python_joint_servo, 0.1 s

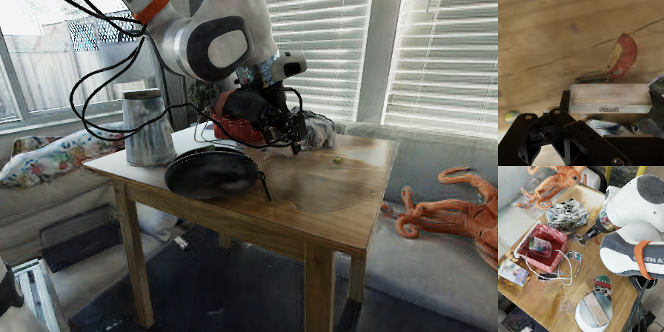R joints 9 -1 -14 -142 4 165 -9, 571 -42 22, 41 0 -91, -1 100 0, 75. Camera 97 -441 231, 62 68 -38, 73 -68 -2
arm.servo_j([0.163, -0.023, -0.237, -2.475, 0.077, 2.876, -0.155])
arm.gripper.move(0.075)

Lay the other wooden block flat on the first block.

arm.servo_j([0.165, -0.086, -0.209, -2.327, -0.042, 2.470, 0.026])
arm.gripper.move(0.036)
